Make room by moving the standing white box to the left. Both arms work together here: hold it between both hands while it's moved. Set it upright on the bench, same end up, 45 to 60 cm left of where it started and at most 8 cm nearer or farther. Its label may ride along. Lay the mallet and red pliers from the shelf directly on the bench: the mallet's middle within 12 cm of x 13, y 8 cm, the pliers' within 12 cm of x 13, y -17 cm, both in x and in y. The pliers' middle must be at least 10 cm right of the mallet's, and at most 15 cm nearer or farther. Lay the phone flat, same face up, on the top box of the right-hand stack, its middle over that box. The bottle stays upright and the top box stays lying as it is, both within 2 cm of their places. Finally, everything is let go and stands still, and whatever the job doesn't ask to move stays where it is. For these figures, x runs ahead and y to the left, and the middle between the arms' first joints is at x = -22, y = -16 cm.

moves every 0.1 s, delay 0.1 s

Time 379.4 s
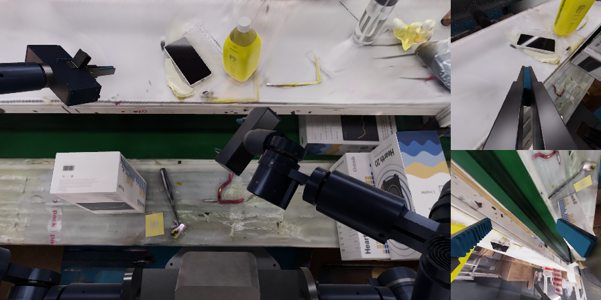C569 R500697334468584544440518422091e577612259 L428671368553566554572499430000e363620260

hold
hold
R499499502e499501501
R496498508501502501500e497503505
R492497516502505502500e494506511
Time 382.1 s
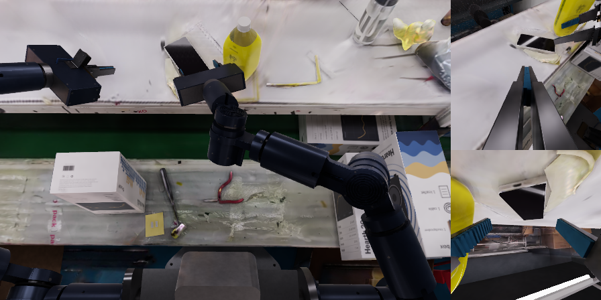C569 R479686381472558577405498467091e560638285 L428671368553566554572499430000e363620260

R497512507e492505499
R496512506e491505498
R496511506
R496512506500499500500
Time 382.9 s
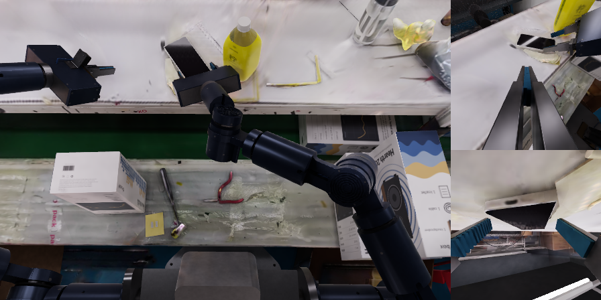C569 R477696386471558576406498466091e556644287 L428671368553566554572499430000e363620260

R499504502500500500460
R500501500500500500460
R500500500500500500460
R500500500500500500460
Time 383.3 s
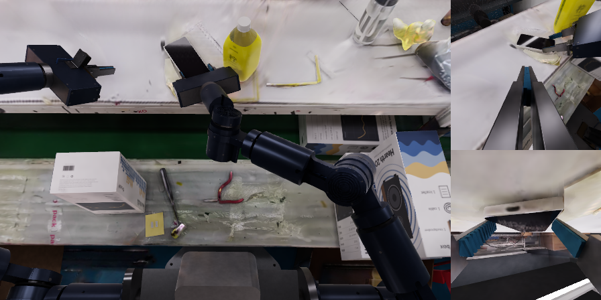C569 R477698387471558576406498466079e556645288 L428671368553566554572499430000e363620260

R500500500500500500460
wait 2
R501487496
R502473492
R509470479
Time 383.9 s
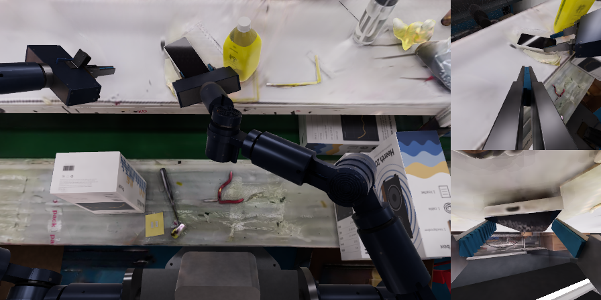C569 R477695385471558576406498466079e557643287 L428671368553566554572499430000e363620260

R516472468
R513479477
R508490486
R506493489
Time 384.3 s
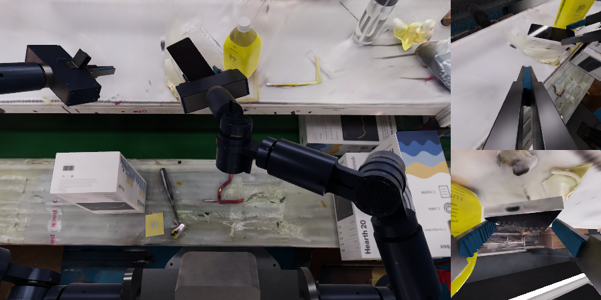C569 R481685375471558576406498466079e563631281 L428671368553566554572499430000e363620260

R506493489
R507493490e504487487
R506493489e504487486
R506493489
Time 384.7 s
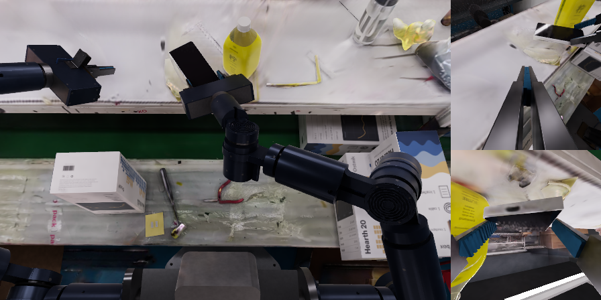C569 R484683370471558576406498466079e566626277 L428671368553566554572499430000e363620260

R506494490
R505494490
R505494489
R506493490
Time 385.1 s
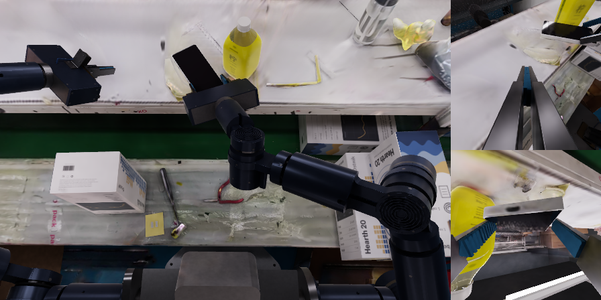C569 R486681366471558576406498466079e568622273 L428671368553566554572499430000e363620260

R506493490
R506494489
R506494489
R506494489e503491485
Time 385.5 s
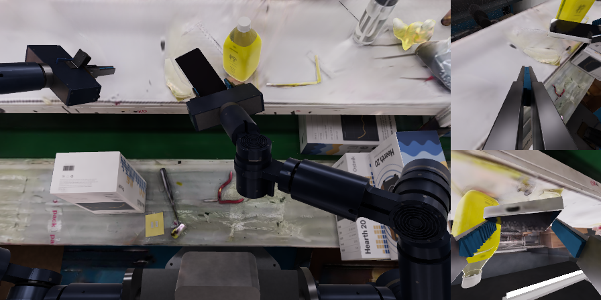C569 R489679361471558576406498466079e571619269 L428671368553566554572499430000e363620260

R505494490e503491485
R505493490
R506493489
R507493489
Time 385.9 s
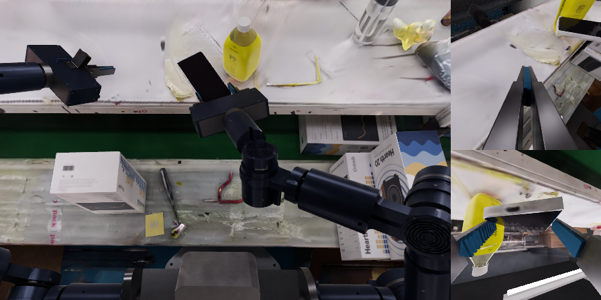C569 R491677356471558576406498466079e573616264 L428671368553566554572499430000e363620260

R506493489
R506493489
R506494489
R506494489
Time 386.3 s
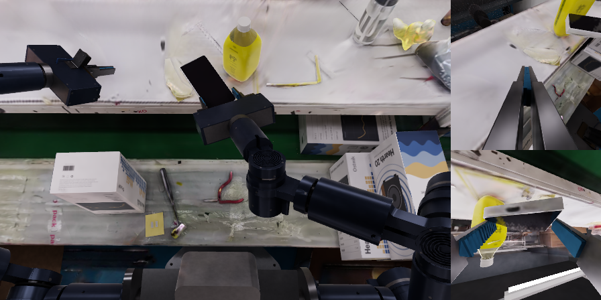C569 R494674351471558576406498466079e576613260 L428671368553566554572499430000e363620260

R505494490e503494486
R504494491e502494486
R504495492
R504496492
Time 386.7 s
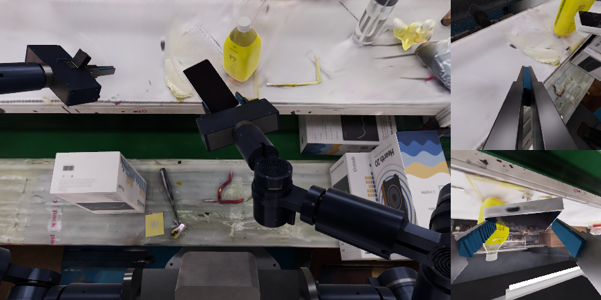C569 R496672347471558576406498466079e577610255 L428671368553566554572499430000e363620260

R504496493
R503496494
R503496495
R503497495
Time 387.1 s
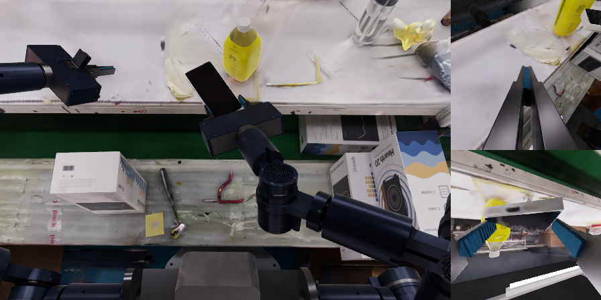C569 R497671344471558576406498466079e579609253 L428671368553566554572499430000e363620260

R502498495e499497490
R502497496e499498489
R502497497
R501498497
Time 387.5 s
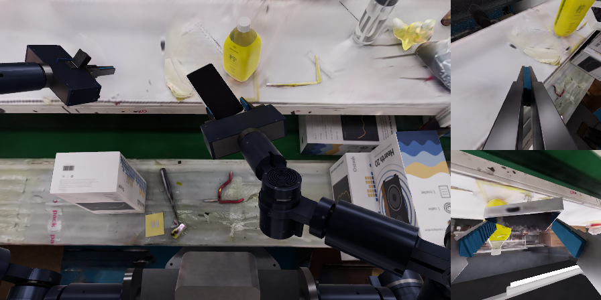C569 R498670342471558576406497466079e579608250 L428671368553566554572499430000e363620260

R501498497
R502498497
R502498498
R501499498
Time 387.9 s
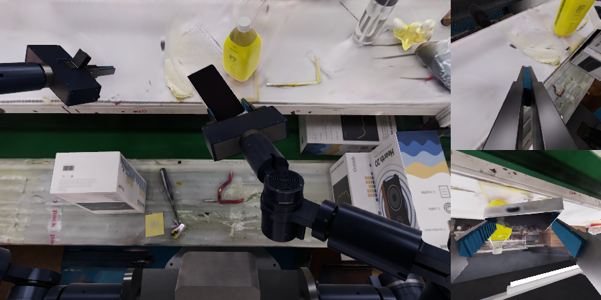C569 R499669341471558576406497466079e580608249 L428671368553566554572499430000e363620260

R501499498
R501498498
R501498498e498499492
R501499498e497499491
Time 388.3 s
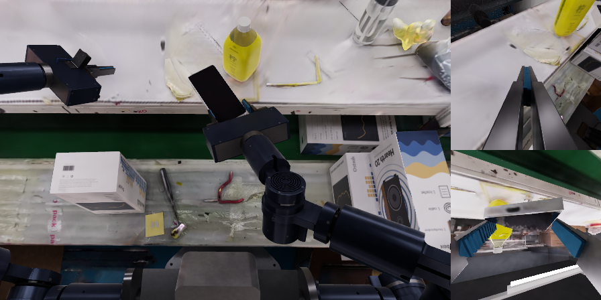C569 R500668340471558576406497466079e581608248 L428671368553566554572499430000e363620260

R501499499
R501499499
R501499498
R501498498
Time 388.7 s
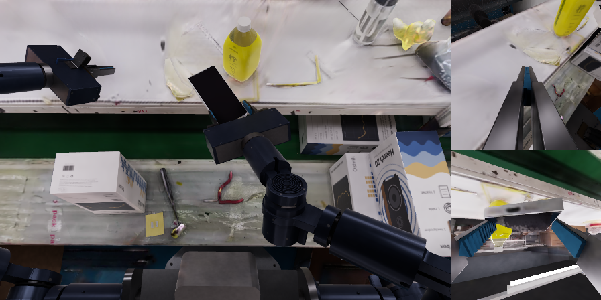C569 R500668339471558576406497466079e580607246 L428671368553566554572499430000e363620260

R501498498
hold
hold
hold
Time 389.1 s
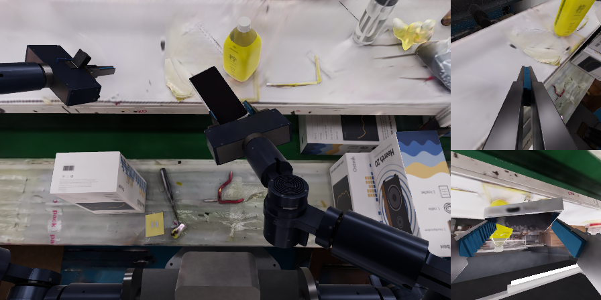C569 R500668339471558576406497466079e581607245 L428671368553566554572499430000e363620260

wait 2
R506501498500502500490
R512501497500505500490
R513501497500506500490
R508501499500504500490
R509500499500504500490
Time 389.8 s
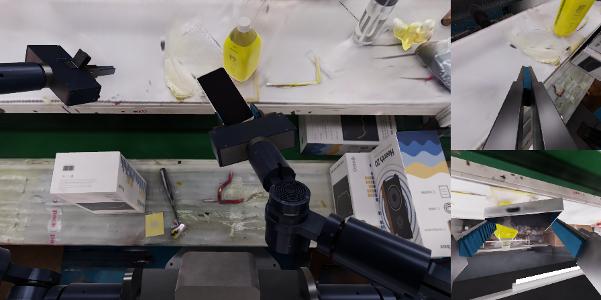C569 R504668338476558578404497472079e581606242 L428671368553566554572499430000e363620260

R512501497500505500490
R514501497500506500490
R514502497500506500490
R514502497500506500490
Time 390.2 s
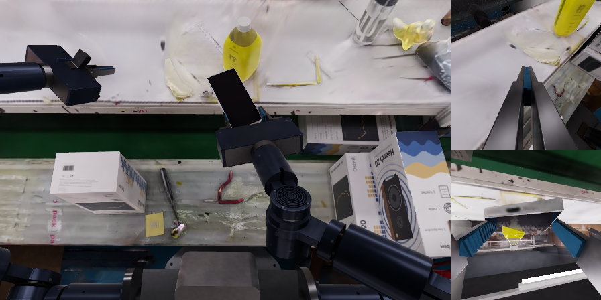C569 R509668337482558579402497479079e580606239 L428671368553566554572499430000e363620260

R514501497500506500490
R508500499500504500490
R509501499500504500490
R513502498500506500490
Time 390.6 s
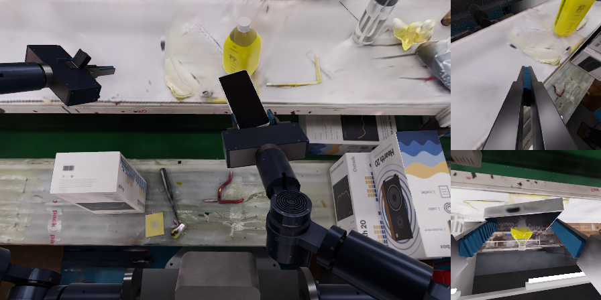C569 R514669336488558580401497487079e579606236 L428671368553566554572499430000e363620260

R514501497500506500490
R513501497500506500490
R514501497500506500490
R514501497500506500490
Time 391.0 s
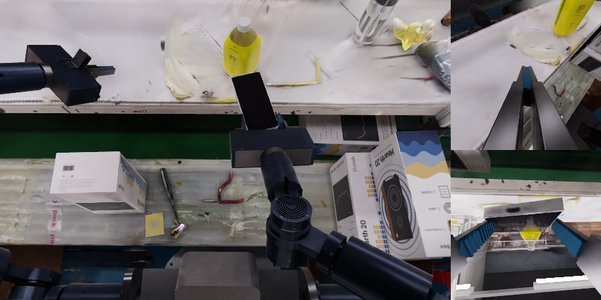C569 R520670335495558581400497496079e579606233 L428671368553566554572499430000e363620260

R509501498500504500490
R509501498500504500490
R512501498500506500490
R514502497500506500490
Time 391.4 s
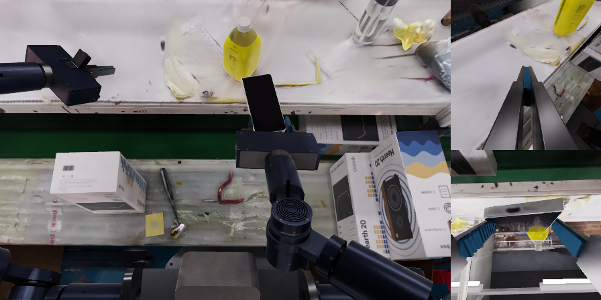C569 R525670334501558581400497503079e578606231 L428671368553566554572499430000e363620260

R514502497500506500490
R514501497500506500490
R514501497500506500490
R509501498500504500490
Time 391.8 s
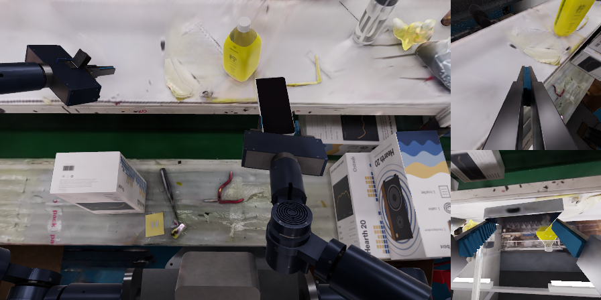C569 R531671332508558581401497512079e577606229 L428671368553566554572499430000e363620260

R509501498500504499490
R512502498500506500490
R514502497500506500490
R514501497500506500490
